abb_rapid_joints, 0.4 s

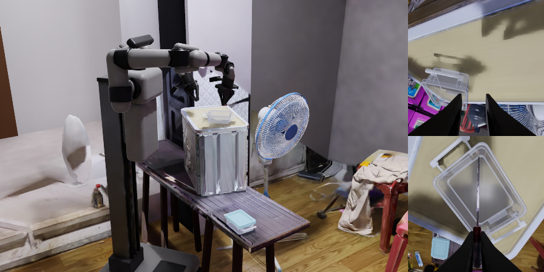R joints -97 -8 -74 -81 21 15 -78, 296 261 458, -19 7 -98, 46 89 -2, 8. L joints -112 145 -102 -142 -85 -66 -9, 129 321 447, 45 -6 -89, -21 96 -16, 25. Camera 890 -1583 993, -33 88 -34, 94 35 0
T_ROB_R: MoveAbsJ [-96.6,-7.9,-73.9,-80.6,20.8,15.2,-77.8], vmax, fine, tool0;
T_ROB_R: g_MoveTo 7.5;
T_ROB_L: MoveAbsJ [-111.6,144.8,-101.9,-142.1,-84.6,-66.4,-9.1], vmax, fine, tool0;
T_ROB_L: g_MoveTo 25.0;

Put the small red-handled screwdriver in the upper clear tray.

T_ROB_R: MoveAbsJ [-95.9,-8.7,-73.6,-81.1,20.0,16.3,-77.1], vmax, fine, tool0;
T_ROB_R: g_MoveTo 0.0;
T_ROB_L: MoveAbsJ [-111.8,144.8,-101.9,-142.1,-84.6,-66.4,-9.2], vmax, fine, tool0;
T_ROB_L: g_MoveTo 25.7;
